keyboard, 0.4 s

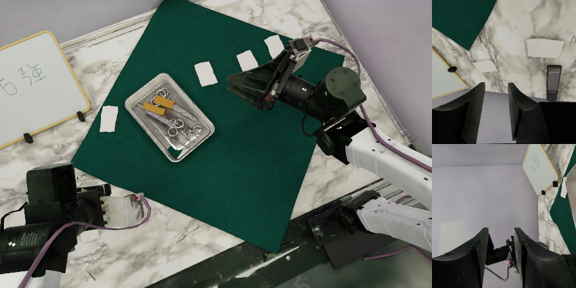R 41 525 249, -87 2 49, 1 100 -1, 34. L -297 635 14, -9 96 27, 13 28 -95, 33. Camera 774, 0 97 22, 100 0 0

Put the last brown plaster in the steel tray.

L> a6 f2 s11
